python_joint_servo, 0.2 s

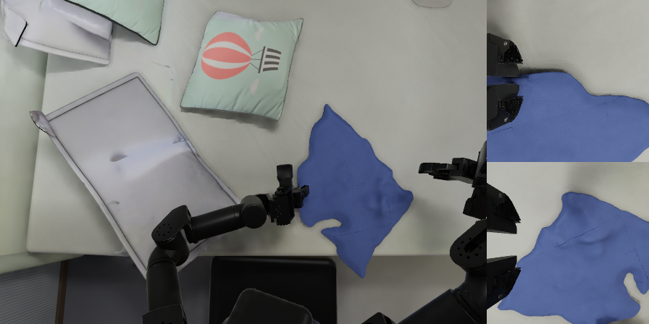R joints 55 -137 -8 -50 50 -65 -41, 453 -481 226, 9 35 -93, 22 90 36, 28. L joints -50 20 -80 -96 119 9 65, 408 -94 49, 32 -27 -91, 1 -96 29, 9. Camera 304 1 1337, 16 9 -98, 2 -100 -8
right.servo_j([0.962, -2.391, -0.143, -0.877, 0.880, -1.134, -0.714])
right.gripper.move(0.028)
left.servo_j([-0.878, 0.356, -1.402, -1.667, 2.070, 0.162, 1.140])
left.gripper.move(0.009)

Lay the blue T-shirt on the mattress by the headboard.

left.servo_j([-0.875, 0.448, -1.297, -1.816, 2.171, 0.155, 1.101])
left.gripper.move(0.000)
